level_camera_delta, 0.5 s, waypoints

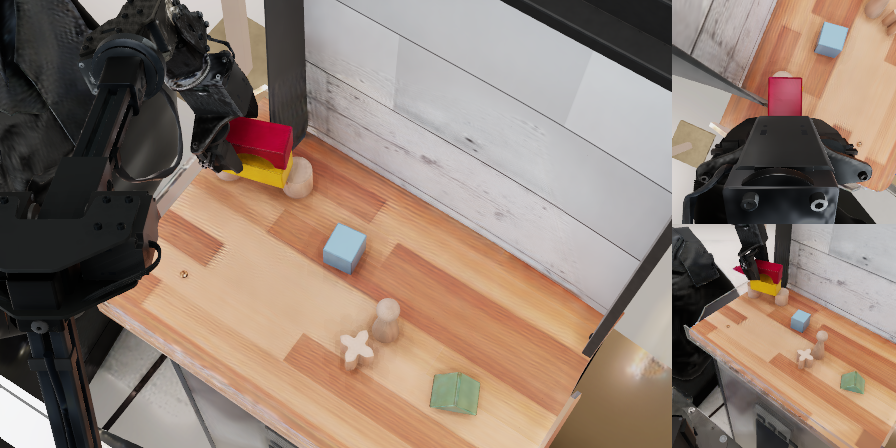R -89 789 460, 31 95 -6, -19 0 -98, 50. Camera 869, 0 90 43, 100 0 0

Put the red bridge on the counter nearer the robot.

R500494498500498500473
